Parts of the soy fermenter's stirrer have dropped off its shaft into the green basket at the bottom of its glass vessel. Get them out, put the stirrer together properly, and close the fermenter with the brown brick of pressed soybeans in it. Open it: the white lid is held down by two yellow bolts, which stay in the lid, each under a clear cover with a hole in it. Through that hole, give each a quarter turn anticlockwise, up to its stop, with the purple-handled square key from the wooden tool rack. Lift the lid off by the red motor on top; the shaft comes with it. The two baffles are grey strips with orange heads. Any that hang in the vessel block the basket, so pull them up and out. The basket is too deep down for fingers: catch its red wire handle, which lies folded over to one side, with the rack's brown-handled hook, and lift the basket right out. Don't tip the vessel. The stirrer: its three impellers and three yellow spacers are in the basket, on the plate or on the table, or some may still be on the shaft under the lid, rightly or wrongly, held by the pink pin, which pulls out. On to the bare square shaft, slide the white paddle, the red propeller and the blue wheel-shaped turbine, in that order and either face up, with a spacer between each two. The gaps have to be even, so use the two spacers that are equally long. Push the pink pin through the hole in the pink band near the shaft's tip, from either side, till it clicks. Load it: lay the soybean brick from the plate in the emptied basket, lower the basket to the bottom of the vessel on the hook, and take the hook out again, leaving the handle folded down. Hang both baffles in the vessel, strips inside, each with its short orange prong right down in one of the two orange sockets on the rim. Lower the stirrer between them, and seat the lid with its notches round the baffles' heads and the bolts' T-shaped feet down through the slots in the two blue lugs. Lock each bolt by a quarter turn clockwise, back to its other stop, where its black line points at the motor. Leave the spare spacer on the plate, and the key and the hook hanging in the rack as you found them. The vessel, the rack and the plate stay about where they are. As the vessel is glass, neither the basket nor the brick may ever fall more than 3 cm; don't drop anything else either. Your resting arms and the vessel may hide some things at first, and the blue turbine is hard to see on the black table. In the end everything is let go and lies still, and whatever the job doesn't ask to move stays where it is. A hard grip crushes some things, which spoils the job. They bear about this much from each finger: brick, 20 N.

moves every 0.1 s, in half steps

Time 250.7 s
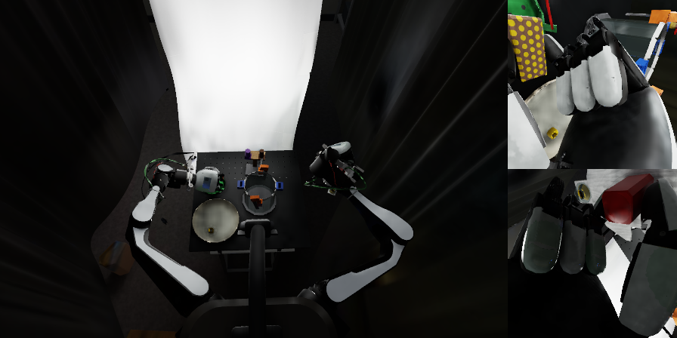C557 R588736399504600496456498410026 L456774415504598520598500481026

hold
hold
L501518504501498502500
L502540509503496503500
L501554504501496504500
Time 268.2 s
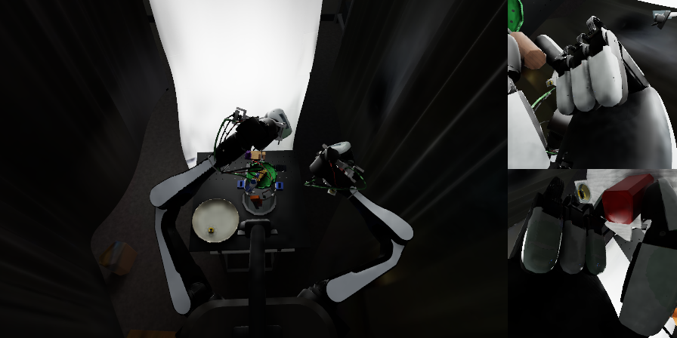C557 R588736399504600496456498410026 L509687398489599487570517570017

L507532496
L497516500
hold
hold
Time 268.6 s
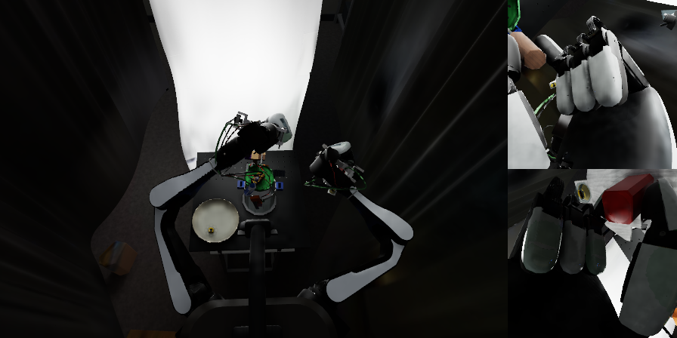C557 R588736399504600496456498410026 L509690398488598487570517569017

hold
hold
hold
hold
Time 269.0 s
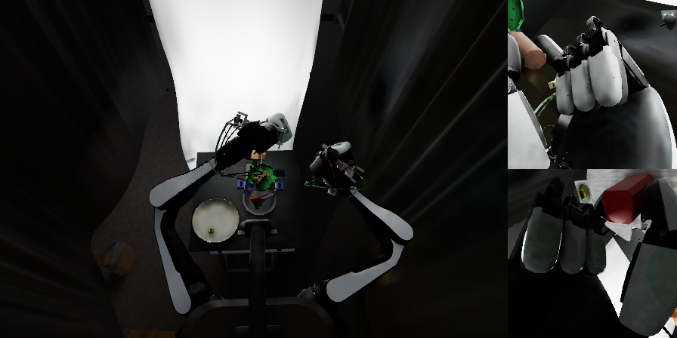C557 R588736399504600496456498410026 L509690398489599487570517570017

hold
hold
hold
hold
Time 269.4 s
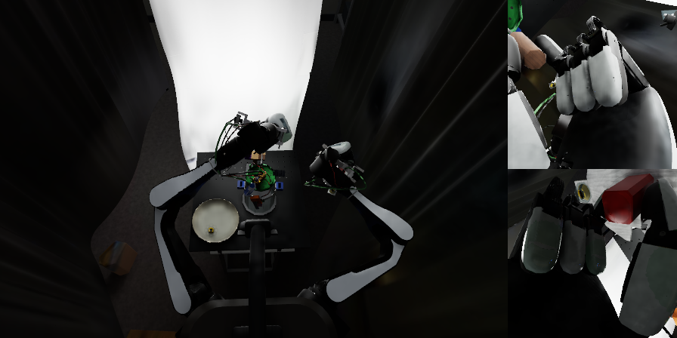C557 R588736399504600496456498410026 L509690398489598487570517570017

hold
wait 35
L500514503499498498490
L501526504497496500490
L498534504
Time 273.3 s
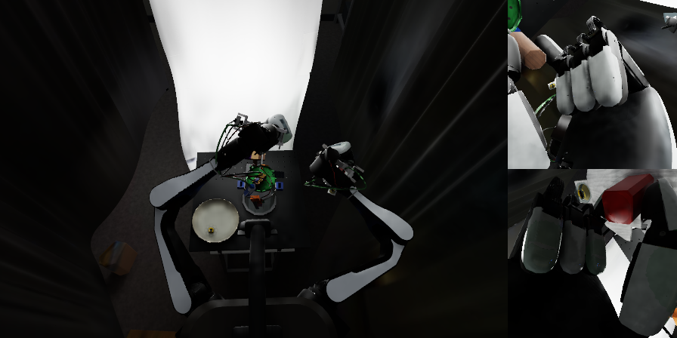C557 R588736399504600496456498410026 L509692398490599486569517570017

L498538501
L497536500
L497536500
L496524501
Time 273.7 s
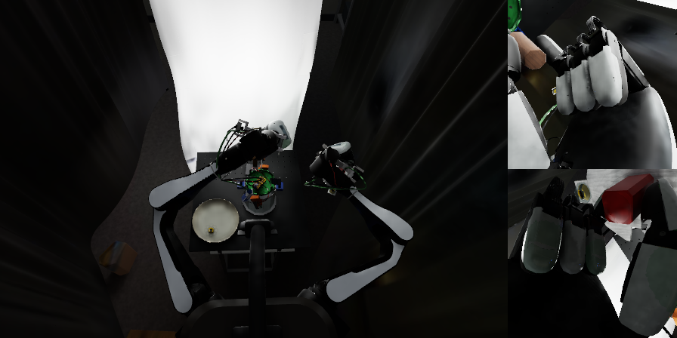C557 R588736399504600496456498410026 L509700398489598485569518570017

L496510501
hold
hold
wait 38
L500510500
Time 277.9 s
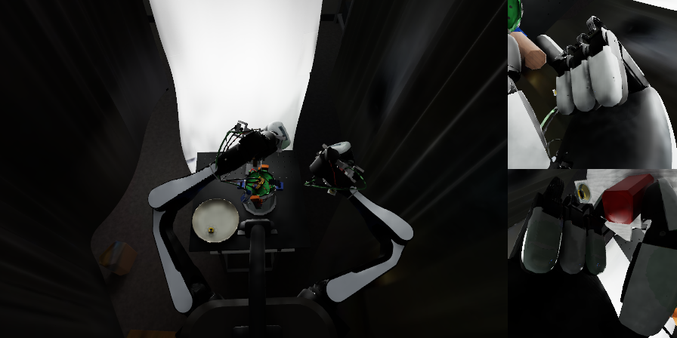C557 R588736399504600496456498410026 L509701399489598486569518570017

L501518502
L502526499
L499528498
L499528498
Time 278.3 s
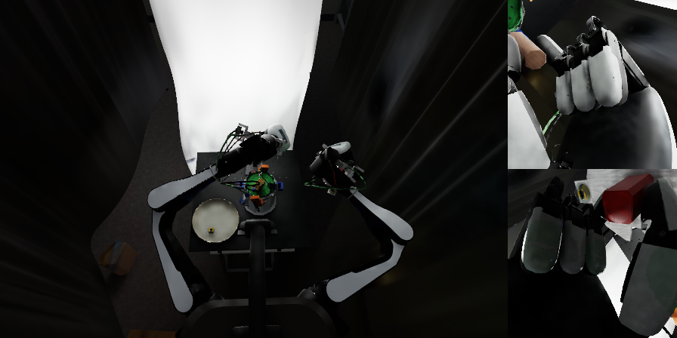C557 R588736399504600496456498410026 L509704399489598486569518570017

L500528500
L500518500
L499510498
hold
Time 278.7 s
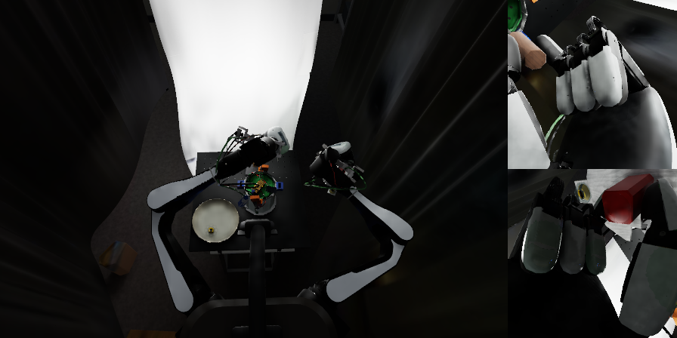C557 R588736399504600496456498410026 L509707398489598486569518570017

hold
hold
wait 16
L502526499
L503550497
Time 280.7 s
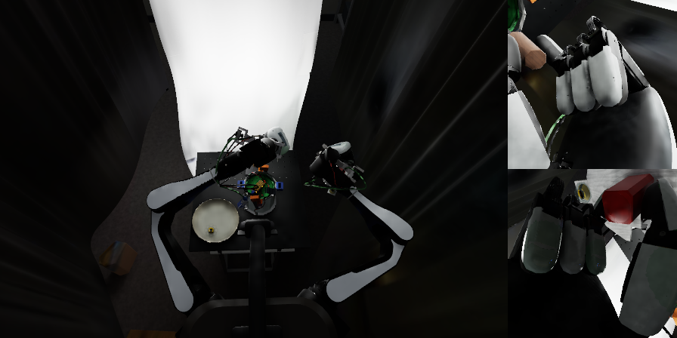C557 R588736399504600496456498410026 L509709399490599487569517571017

L502574496
L499586496
L497586497
L497584497
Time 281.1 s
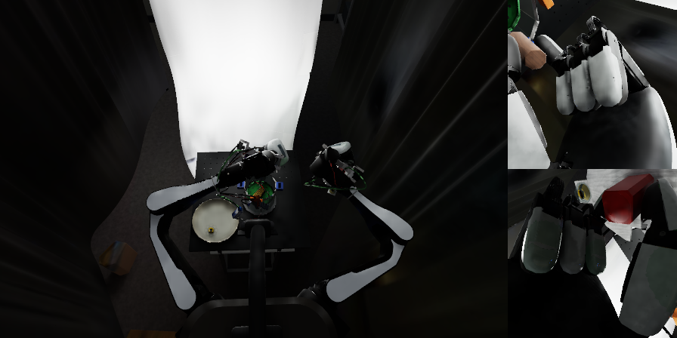C557 R588736399504600496456498410026 L510723398489598486568517571017

L496568498
L495554497
L496538498
L497532500
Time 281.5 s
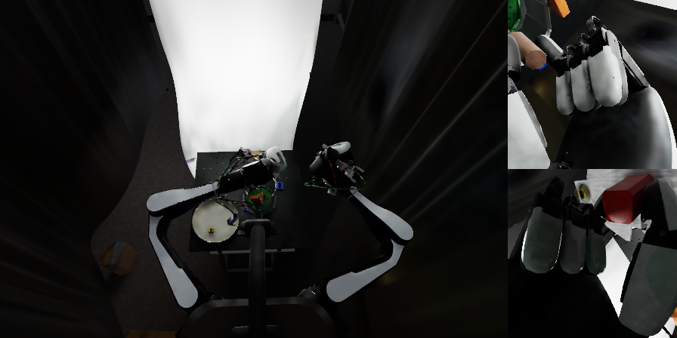C557 R588736399504600496456498410026 L510735398489598486569518571017

L499518498
L499510498
L499504498
L499504498
L499504498
L497504497
hold
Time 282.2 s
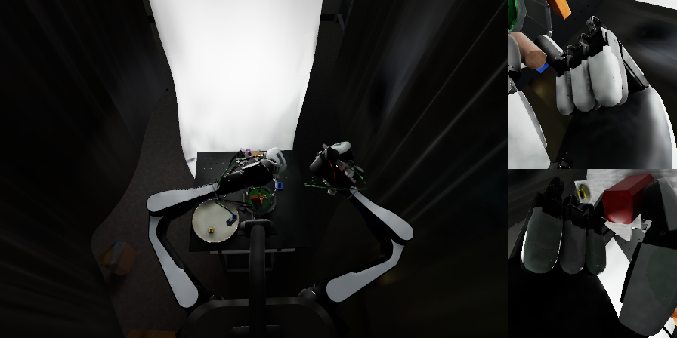C557 R588736399504600496456498410026 L510736398489599487569517570017

L509508511502498499490
L521516521503500495490
L527524525
L527528525
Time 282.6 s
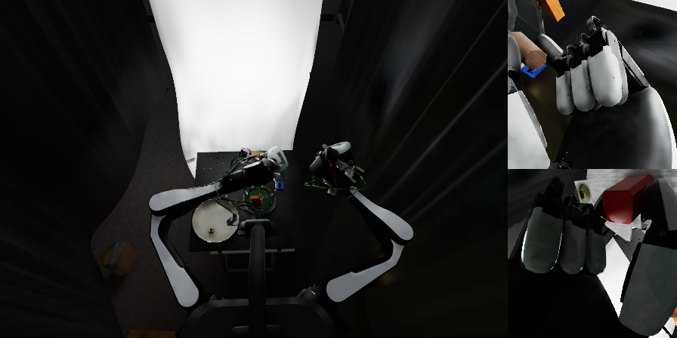C557 R588736399504600496456498410026 L512739402492599488569514571017

L525532523
L524534519
L518538511
L514540507
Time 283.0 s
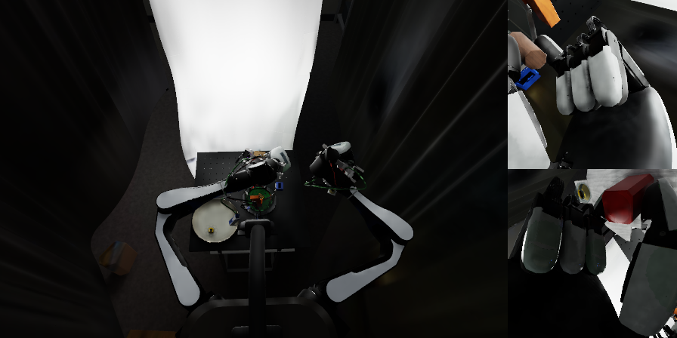C557 R588736399504600496456498410026 L516745406492599488569514571017

L507538502
L504534499
L503520497
L502510499
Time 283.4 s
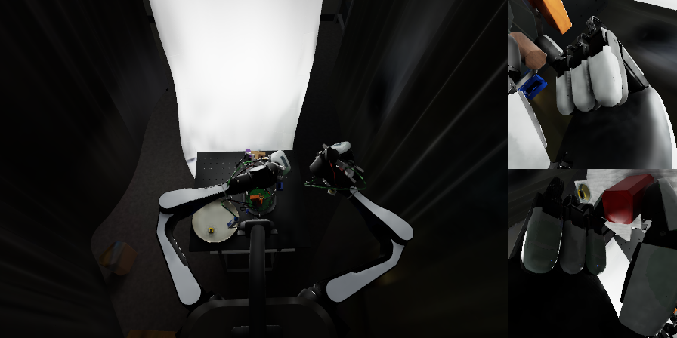C557 R588736399504600496456498410026 L516750406491599488569515571017

L496502495
L491500489
L485500486
L484500485
